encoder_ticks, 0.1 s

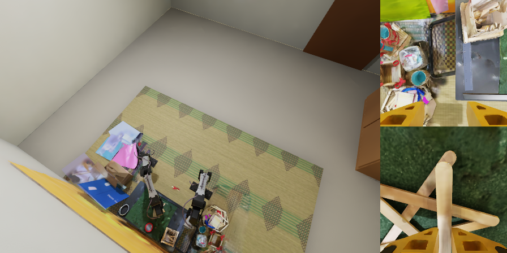R joints 50 137 119 -69 7 20, 317 45 37, 12 -4 -99, 50 -86 10, 7. L joints 14 78 99 -83 5 11, 278 361 309, 48 3 -88, 2 -100 -2, 32. Camera 327 378 1814, -42 -24 -87, -49 87 0
2619,3607,3397,1262,2128,2274,7,2202,2930,3170,1101,2110,2179,32

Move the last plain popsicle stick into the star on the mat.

2618,3613,3396,1263,2130,2275,0,2203,2930,3170,1101,2110,2179,32
